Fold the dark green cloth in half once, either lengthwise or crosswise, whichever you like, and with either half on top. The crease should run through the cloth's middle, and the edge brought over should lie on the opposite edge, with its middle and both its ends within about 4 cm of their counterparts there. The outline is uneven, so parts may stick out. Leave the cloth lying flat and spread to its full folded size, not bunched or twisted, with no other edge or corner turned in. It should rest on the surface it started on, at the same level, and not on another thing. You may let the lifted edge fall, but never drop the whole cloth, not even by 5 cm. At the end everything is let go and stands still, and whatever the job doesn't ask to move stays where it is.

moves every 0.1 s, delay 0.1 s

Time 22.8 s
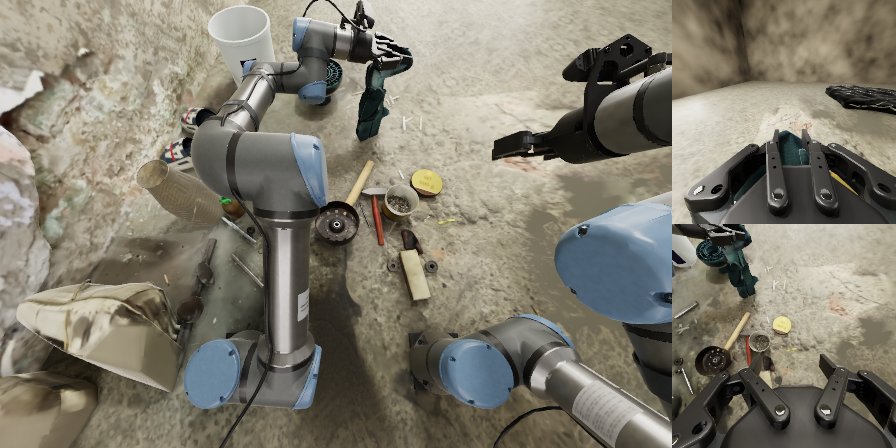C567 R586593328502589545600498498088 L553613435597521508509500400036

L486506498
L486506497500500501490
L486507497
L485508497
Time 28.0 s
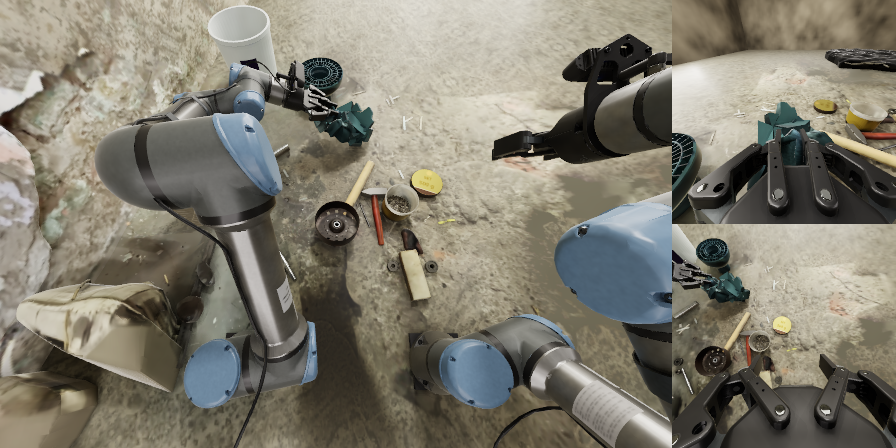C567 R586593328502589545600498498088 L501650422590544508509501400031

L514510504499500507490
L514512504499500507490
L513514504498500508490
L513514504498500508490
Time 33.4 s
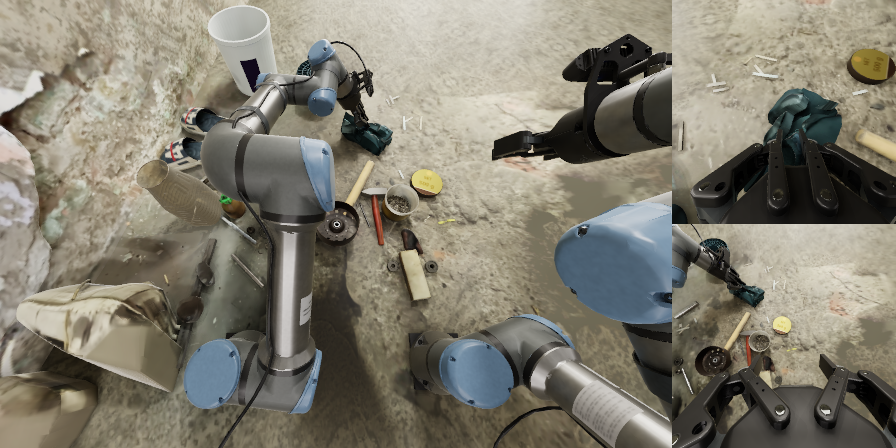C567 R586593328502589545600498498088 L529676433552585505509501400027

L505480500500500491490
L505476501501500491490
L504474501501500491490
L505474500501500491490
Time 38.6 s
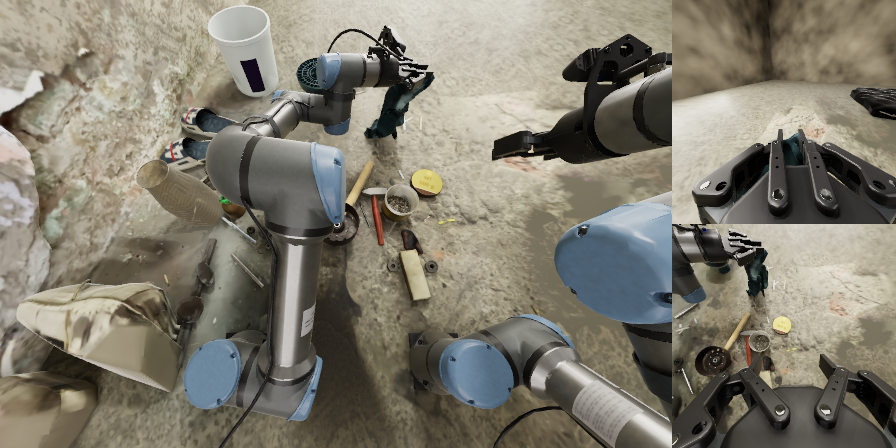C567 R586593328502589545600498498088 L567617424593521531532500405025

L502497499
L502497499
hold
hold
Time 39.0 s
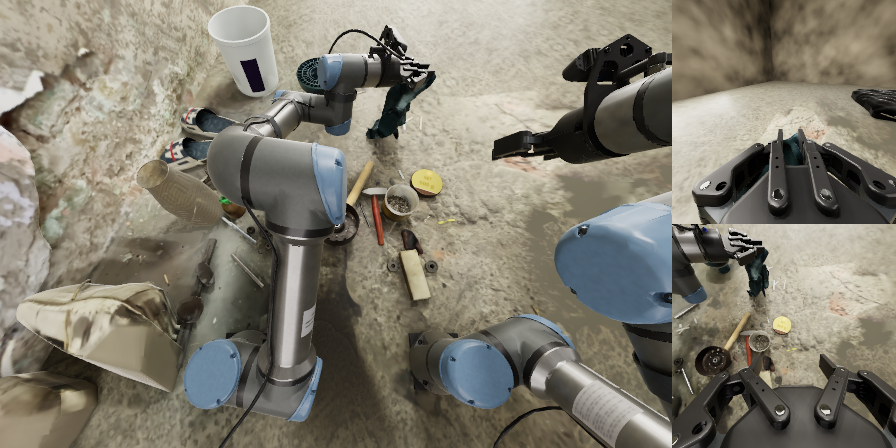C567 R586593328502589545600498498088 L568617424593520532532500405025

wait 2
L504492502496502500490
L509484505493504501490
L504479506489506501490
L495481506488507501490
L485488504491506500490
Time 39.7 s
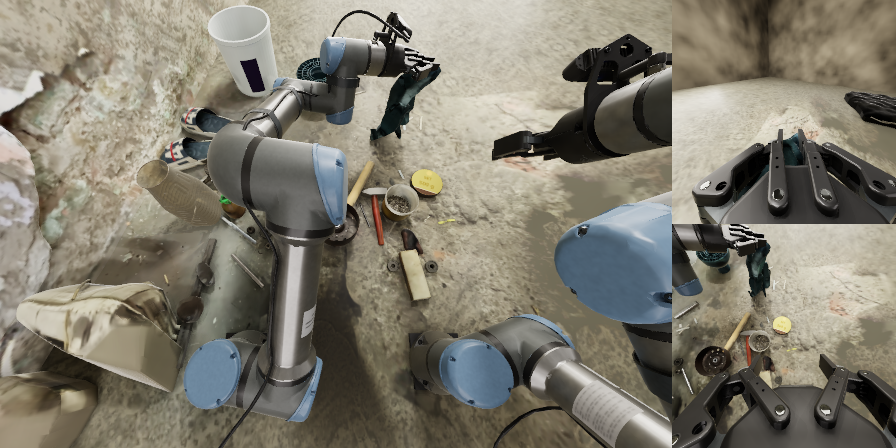C567 R586593328502589545600498498088 L570612426594524525528490404025

L483492503495505500490
L483498501497504500490
L483498501497504500490
L482498501497503500490
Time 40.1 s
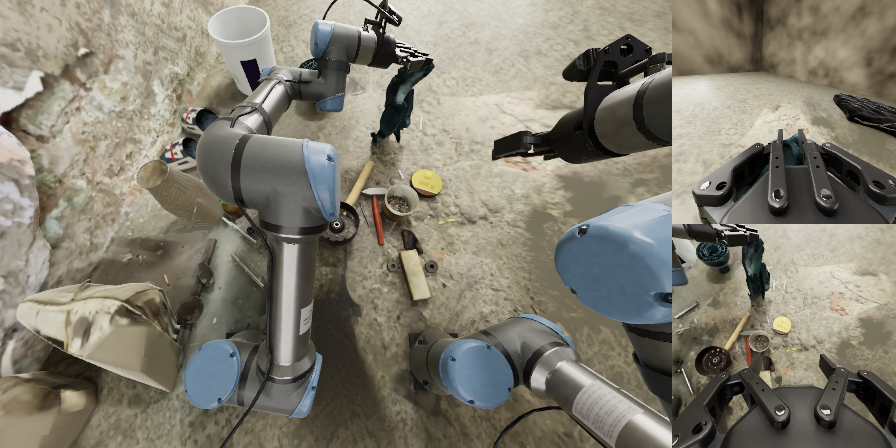C567 R586593328502589545600498498088 L565610426595526517522483404025

L482498501497503500490
L482499501497503500490
L488498501498502500490
L488499501499502500490
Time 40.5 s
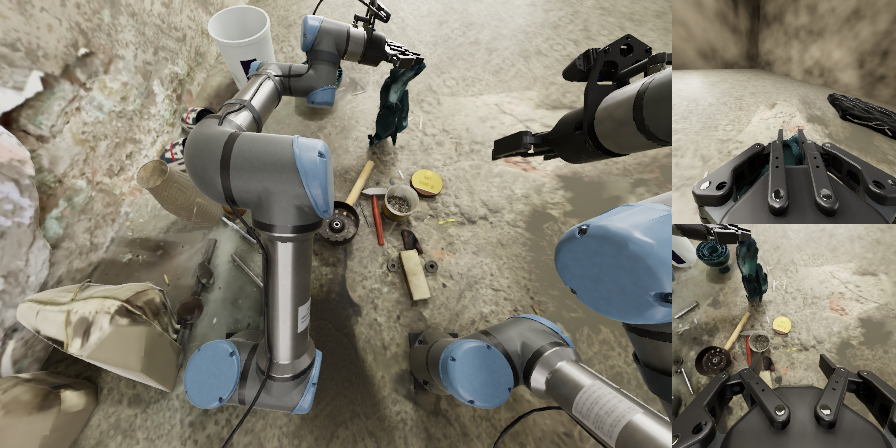C567 R586593328502589545600498498088 L558611427596526511517479404024

L487501500499502501490
L483502500499503501490
L483502500498503501490
L483502501498503500490
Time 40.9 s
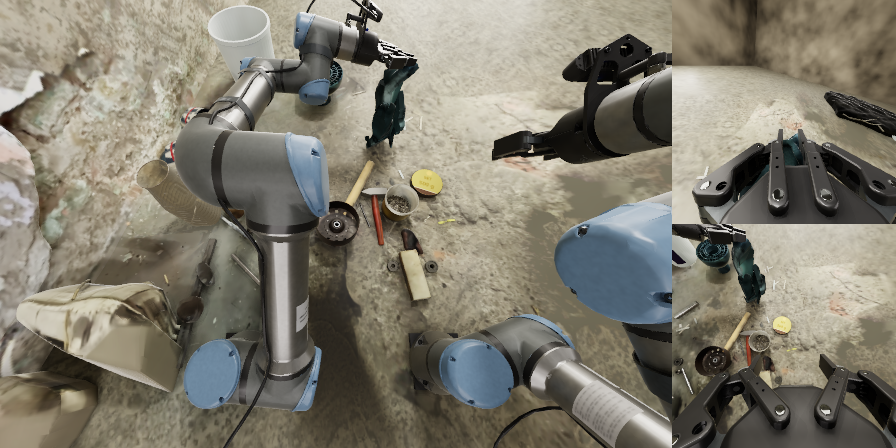C567 R586593328502589545600498498088 L554612427596528508515477404024

L482501501498503500490
L482500501
L488499501
L489501501500501500490
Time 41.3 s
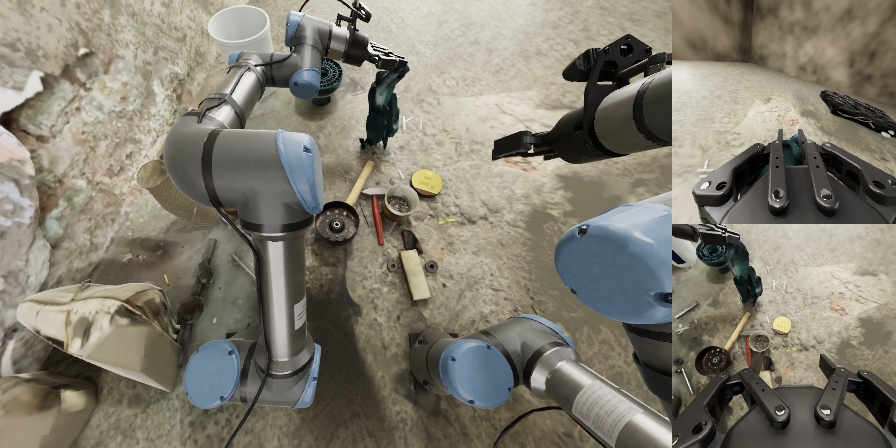C567 R586593328502589545600498498088 L548613427596528504512474404024

L488504501
L484506501500502500490
L484505501
L484506500500502501490
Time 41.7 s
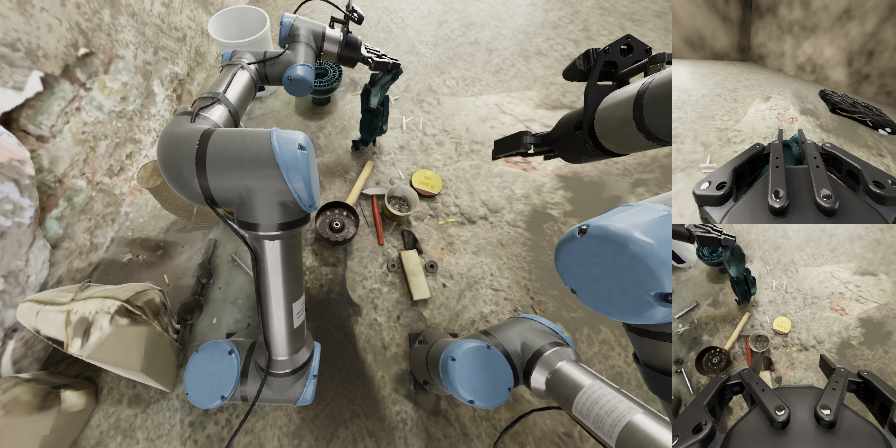C567 R586593328502589545600498498088 L544615427596528502510474404024

L484505501
L485505501500502501490
L489502501
L489503501
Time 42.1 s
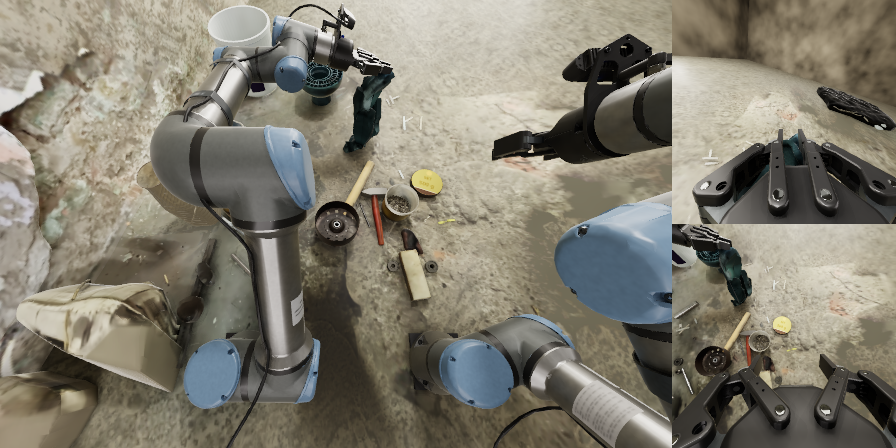C567 R586593328502589545600498498088 L539618427596529500508474404024

L488508501
L485510501
L486510501
L486509501
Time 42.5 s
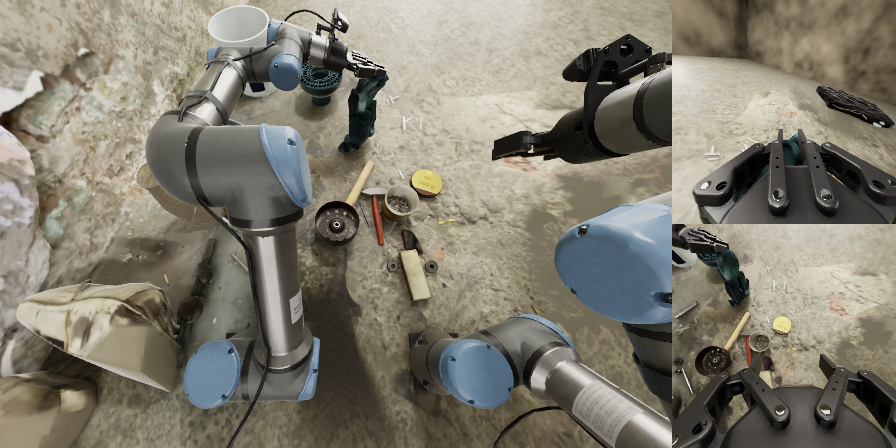C567 R586593328502589545600498498088 L535620427596529500508474404024

L486509501
L485510501
L489507501
L489507501
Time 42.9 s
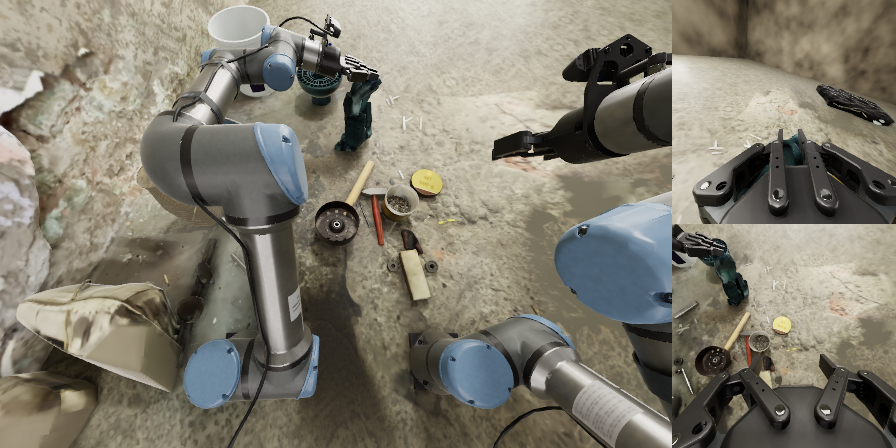C567 R586593328502589545600498498088 L530623427596529500508474404024

L488508501
L484510501
L484511501
L485511501
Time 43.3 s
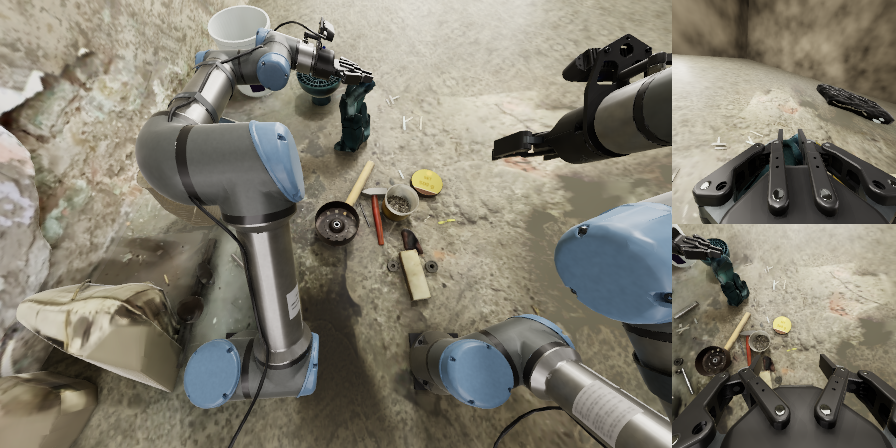C567 R586593328502589545600498498088 L526625428596529500508474404024

L485511501
L485511501
L488509501
L489508501
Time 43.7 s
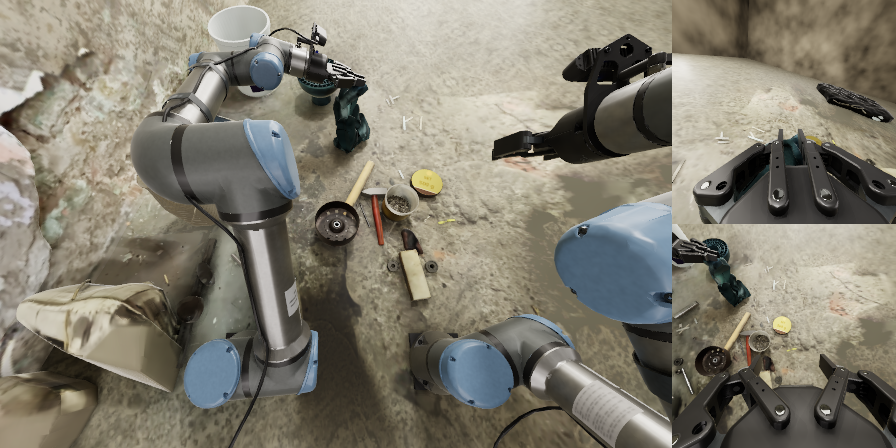C567 R586593328502589545600498498088 L521628428596529500508474404024

L488509501
L485510501
L484510501
L484510501
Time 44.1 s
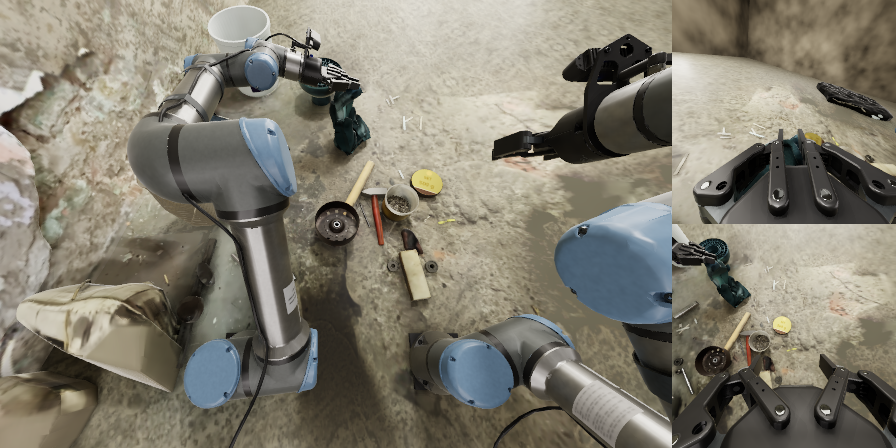C567 R586593328502589545600498498088 L517631428596529500508474404023

L484510502
L486509502
L489506501500500499490
L490506501
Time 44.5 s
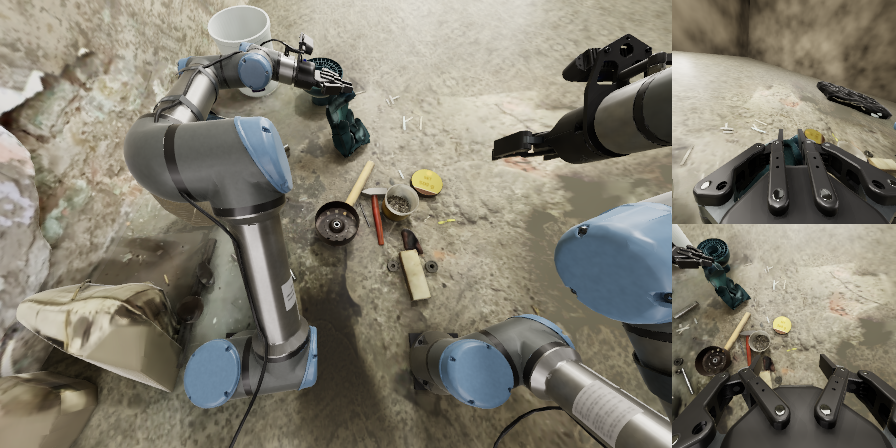C567 R586593328502589545600498498088 L512634428596529500508474404023

L490506501
L490506502
L491506501
L491506501
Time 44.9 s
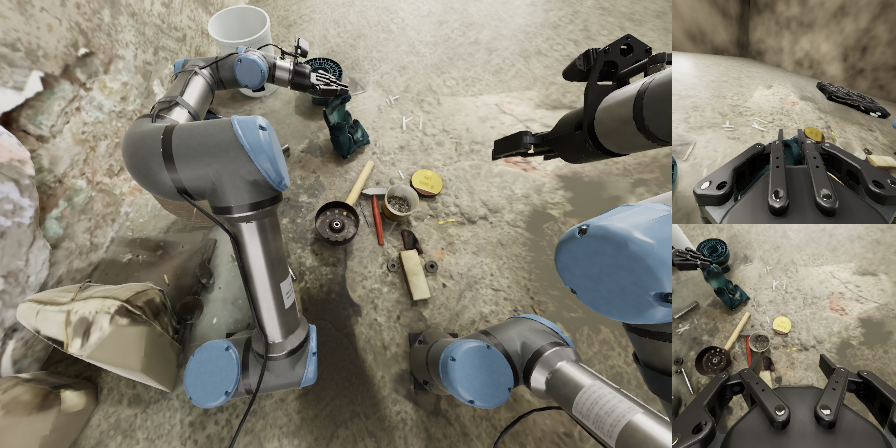C567 R586593328502589545600498498088 L509636428596528500508474404023

L492505501
L493505501
L494504501
L493504501
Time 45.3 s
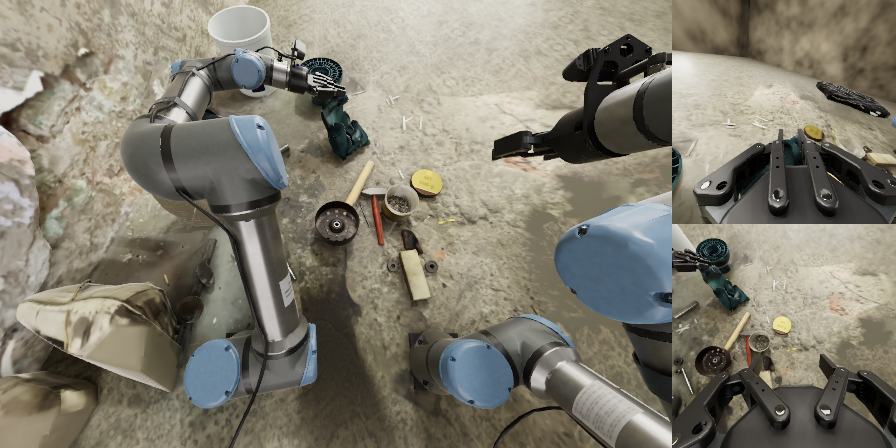C567 R586593328502589545600498498088 L506637428596528500508474404023

L494503501
L494503501
L495503501
L495503501
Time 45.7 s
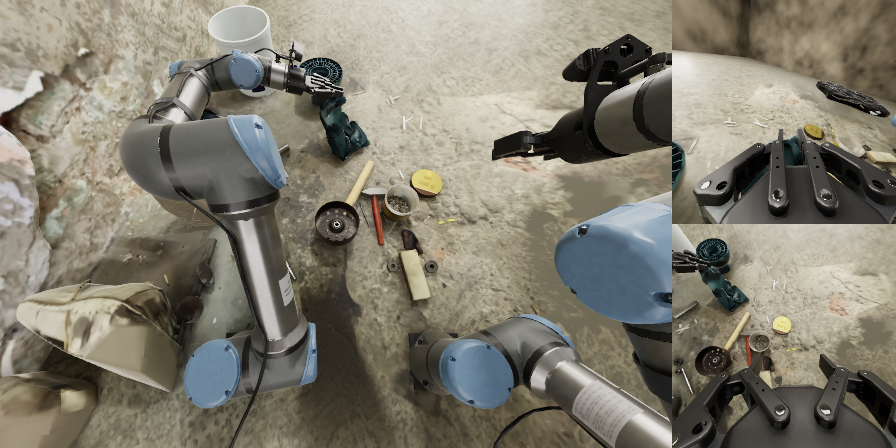C567 R586593328502589545600498498088 L505638428596528500508474404023

L496503501500500499490
L496503501
L497502501
L497502501
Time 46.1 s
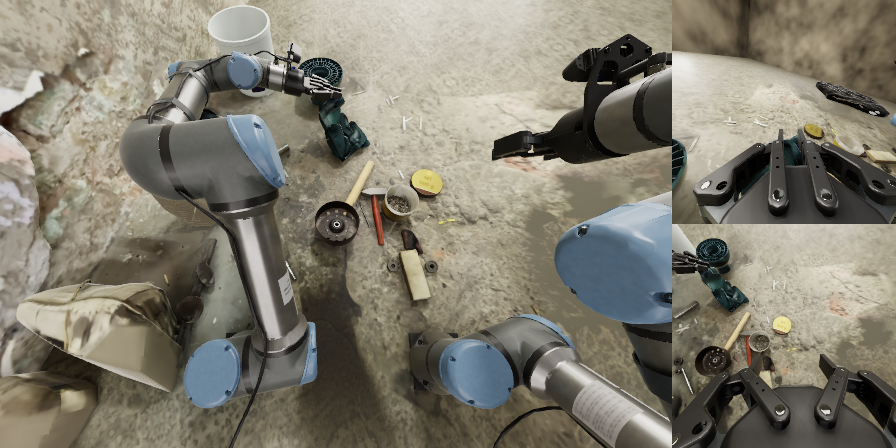C567 R586593328502589545600498498088 L504639428596527500507474404023

L497502501
L496502501
L496502501
L496502501
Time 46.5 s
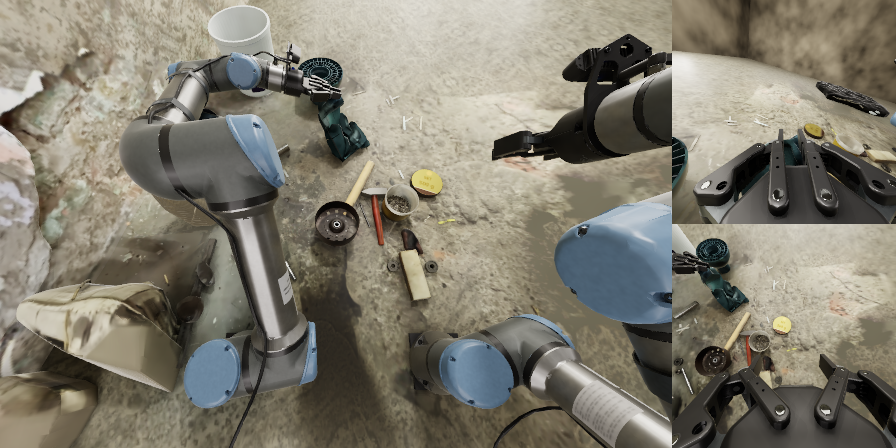C567 R586593328502589545600498498088 L503640428596527500507474404023

L496503501
L496502501
L496502501
L497501501
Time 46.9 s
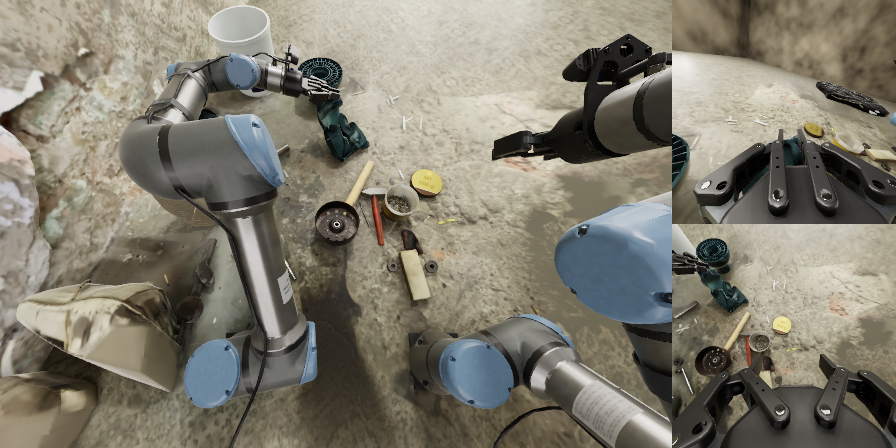C567 R586593328502589545600498498088 L502640428596527500507474404023

L498502501
hold
hold
hold
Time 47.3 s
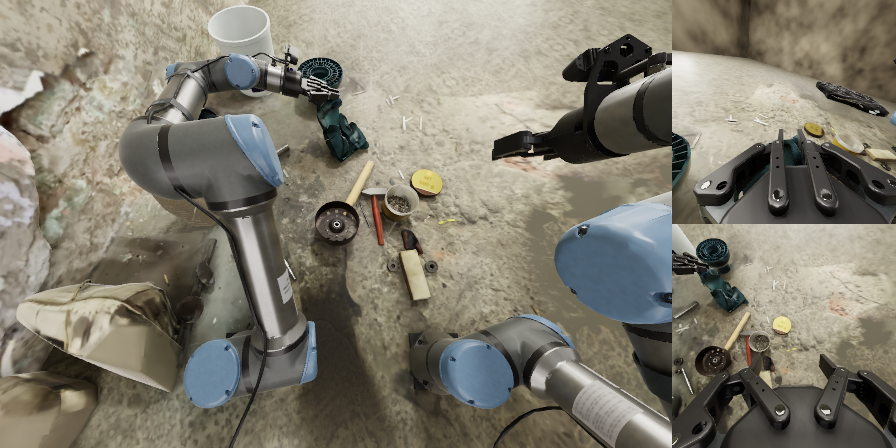C567 R586593328502589545600498498088 L502640428596527500507474404023

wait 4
R497501505500501501500
R490504518501504503500
R478509538501507506500
R465516558502511510500
R454524573501514513500
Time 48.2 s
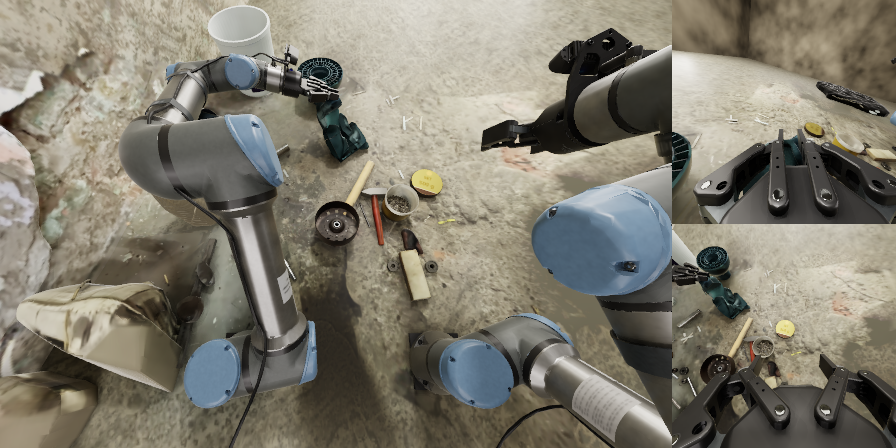C567 R581595337501589546600503492088 L501641428596527500507474404023

R444534582502517515500
R436544586501519516500
R430556585501520518500
R428565580500520519500
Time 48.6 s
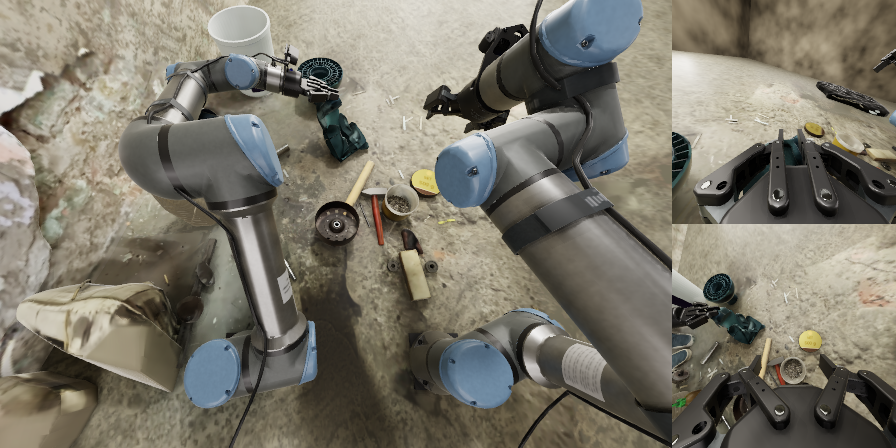C567 R560608366494587548593522471088 L501641428596527500507474404023

R428572572499519519500
R430576562498519518500
R435576551498518517500
R443573539498516515500
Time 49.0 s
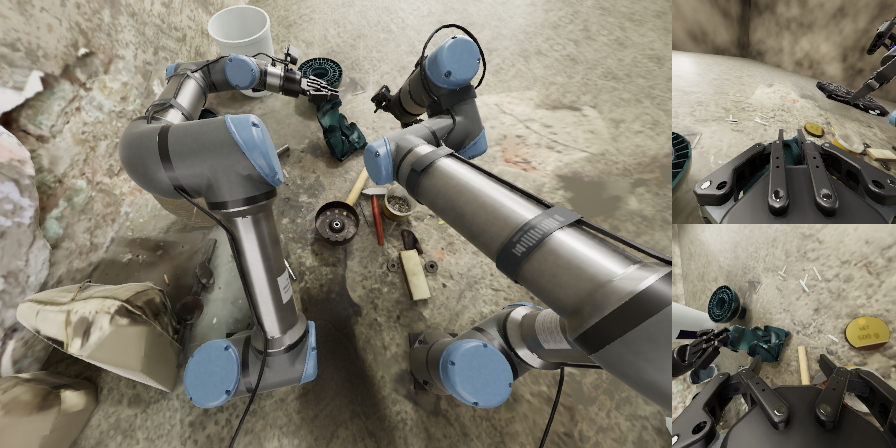C567 R534634391486586550576541450088 L501641428596527500507474404023

R453563528498512513500
R464550519498509510500
R478531510499506507500
R490513504499503503500
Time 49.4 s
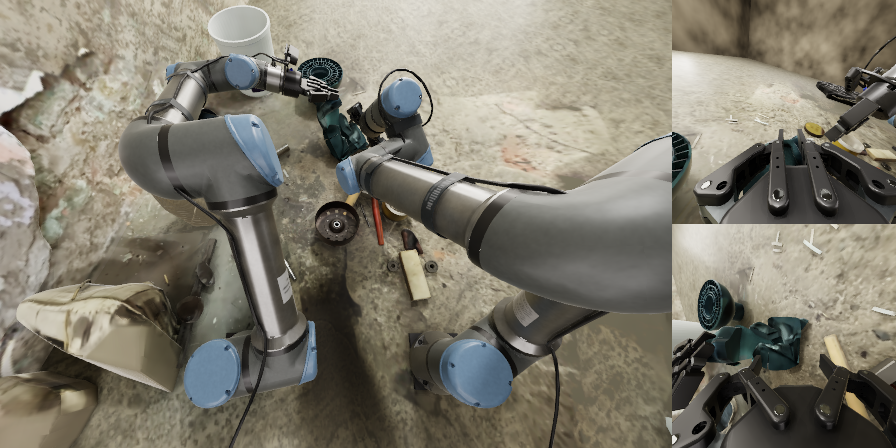C567 R518655401481584550560550438088 L501641428596527500507474404023

R497503501
hold
hold
hold
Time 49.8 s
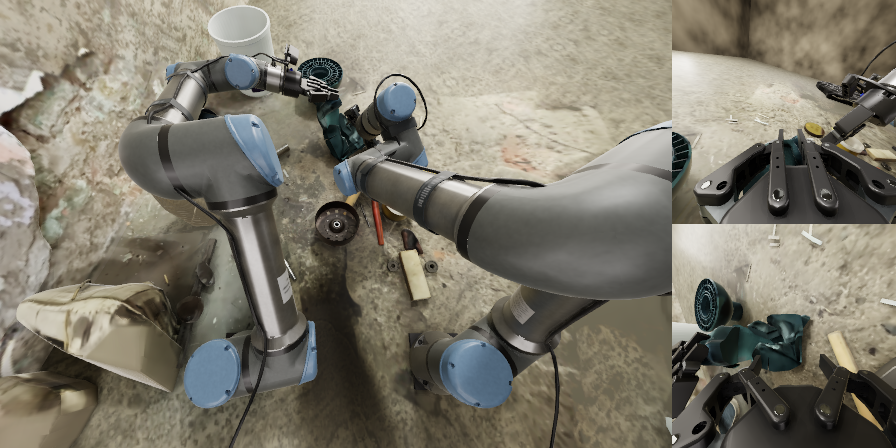C567 R517657401480584550558551437088 L501641428596527500507474404023

hold
L498505501502500500490
L496511502504500501490
L494515502506500502490
L494516502506500502490
L494516502506500502490
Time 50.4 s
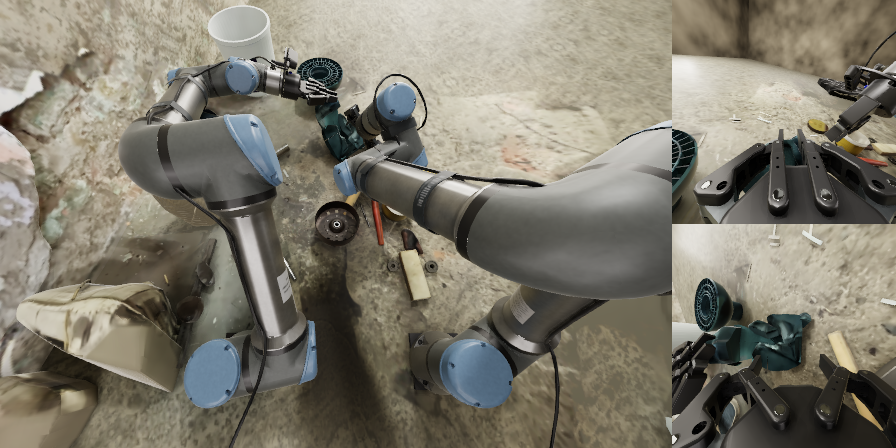C567 R517657402480584550559551437088 L500643429596529501508478403023

L495512502505500501490
L496512501504500502490
L497512500504500502490
L498513500505500503490
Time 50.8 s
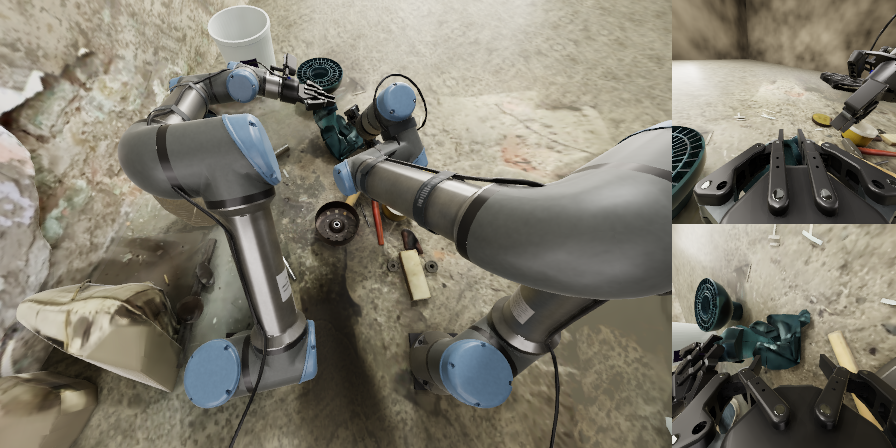C567 R517657402480584550559551437088 L498649430595531503508486401023

L498511499505500502490
L498509499504501502490
L498507499504501501490
L498506500504500502490
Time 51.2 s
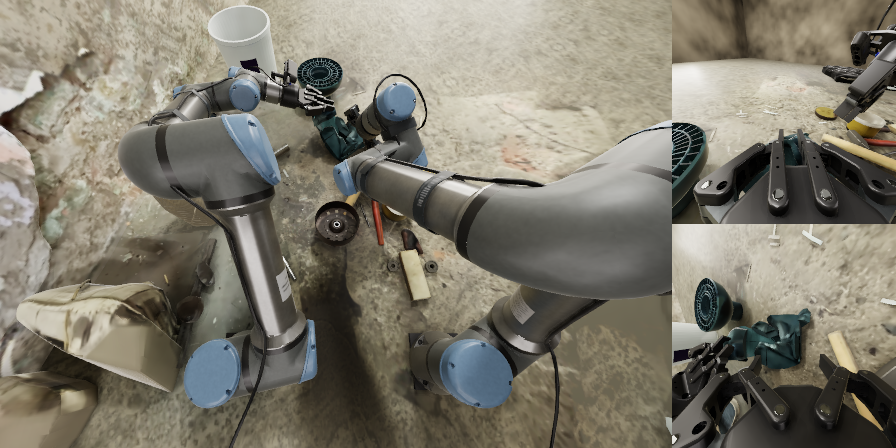C567 R517657402480584550559551437088 L497653430594533505508492401022

L499507500503500501490
L499507499502500501490
L500504499503501501490
L500506499
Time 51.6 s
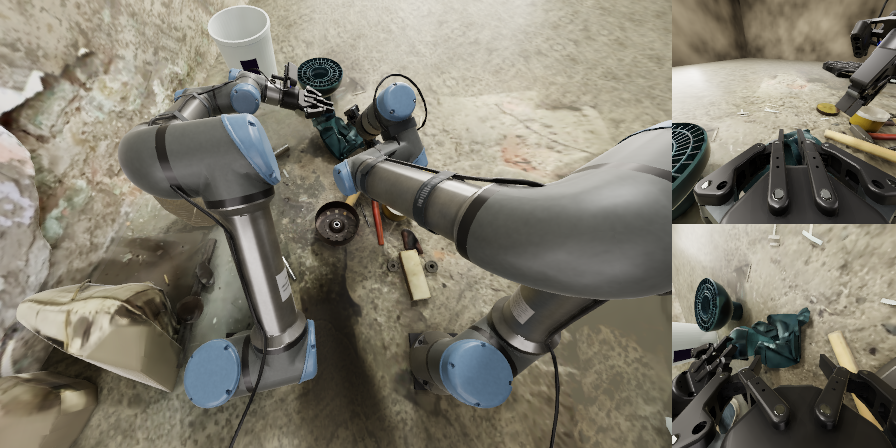C567 R517657402480584550559551437088 L497655430594534506508495400022

L500505499502500501490
L500504499502500501490
L500505499
L500503499501500501490
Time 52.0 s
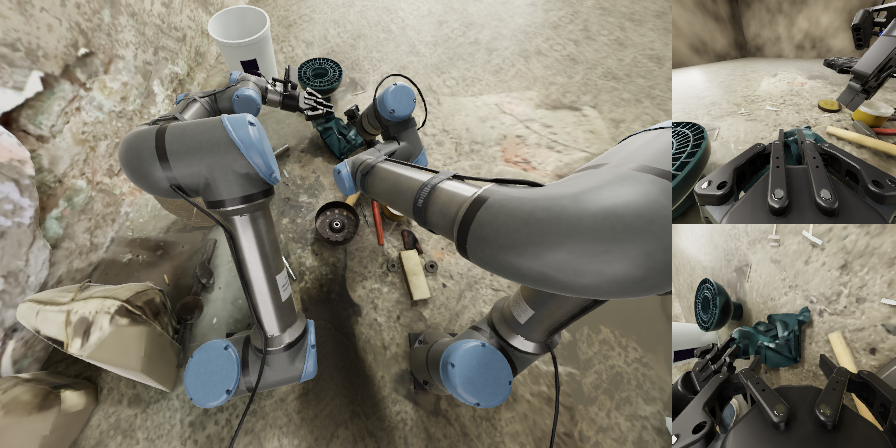C567 R517657402480584550559551437088 L496657430593536507507499400022

L500502499501500501490
L500503499
L500502499502500501490
L500502499
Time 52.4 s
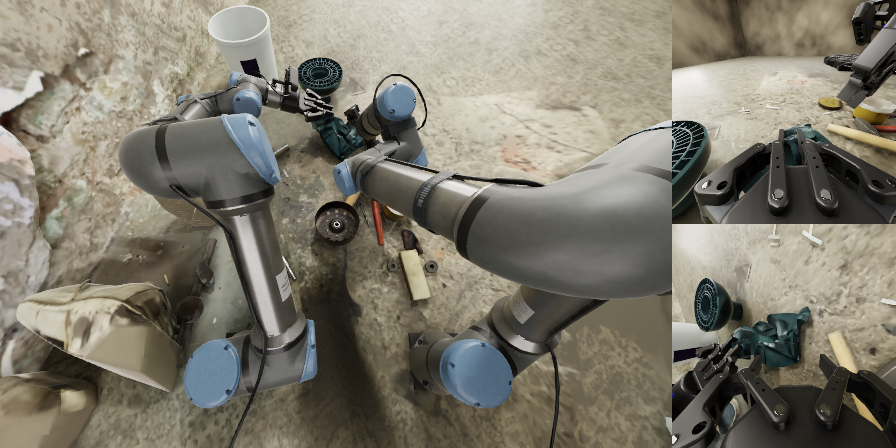C567 R517657402480584550559551437088 L496658430593537507507500400022

L500502499
L500500500501500500490
L500501499
L500502499502500501490
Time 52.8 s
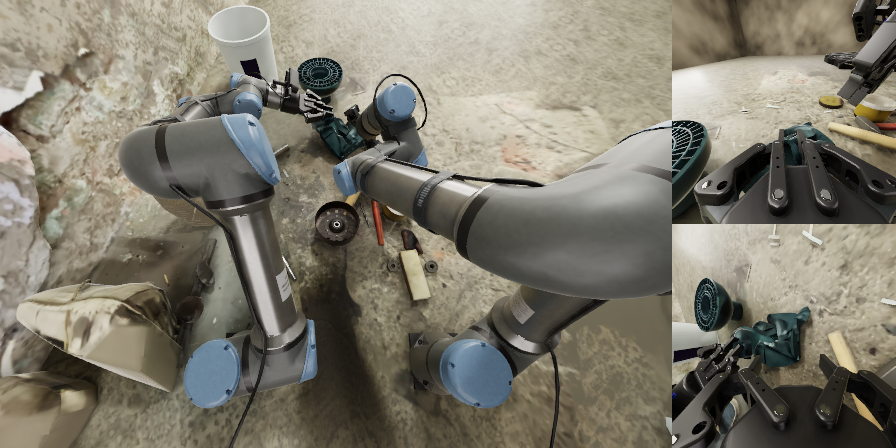C567 R517657402480584550559551437088 L496659430593537508507502400022

L500502499
L500502499
L501500499501501500490
hold
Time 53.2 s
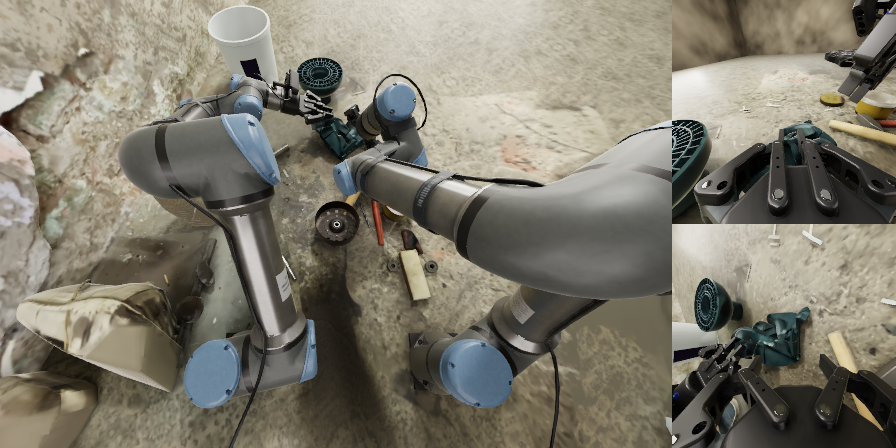C567 R517657402480584550559551437088 L496660430592538508507504400022

hold
hold
hold
L501500500500500500536
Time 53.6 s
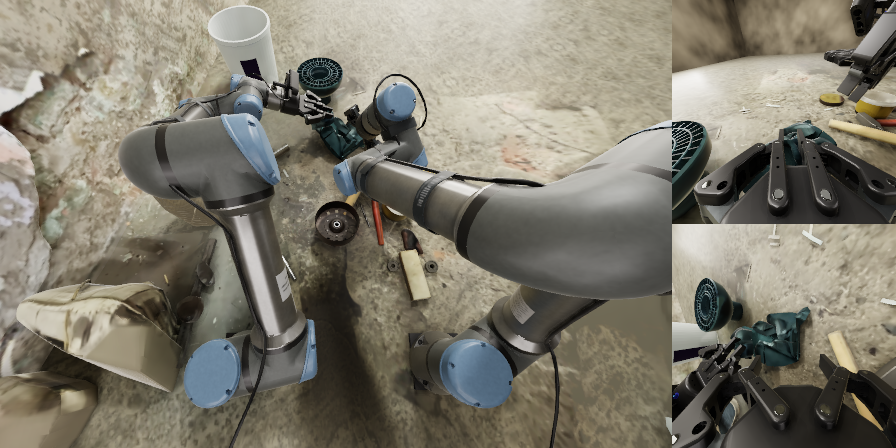C567 R517657402480584550559551437088 L496660430592538508507504400022

L501500500500500500536
L500500500500500500536
L500500500500500500525
L500500500500500500514
